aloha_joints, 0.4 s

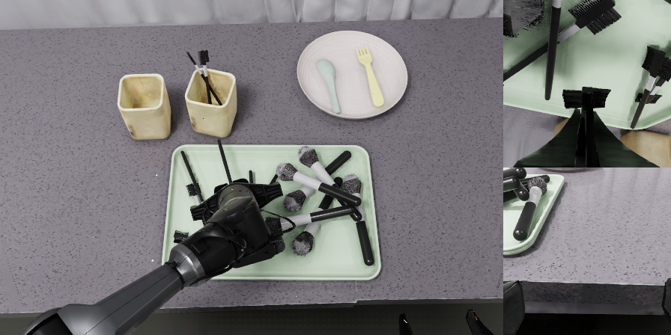R joints 4 0 2 2 22 2, 177 -280 35, 94 7 -33, 6 -100 -3, 100. L joints -47 108 -89 37 58 101, 388 43 64, 61 10 -78, -26 96 -9, 4. Camera 8 -2 857, 47 1 -88, 1 -100 -1
[-0.828, 1.893, -1.555, 0.651, 1.005, 1.758, 0.04, 0.075, 0.001, 0.032, 0.029, 0.379, 0.031, 1.00]

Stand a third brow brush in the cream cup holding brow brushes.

[-0.721, 1.782, -1.755, 0.446, 1.041, 1.535, 0.00, 0.075, 0.001, 0.032, 0.029, 0.379, 0.031, 1.00]
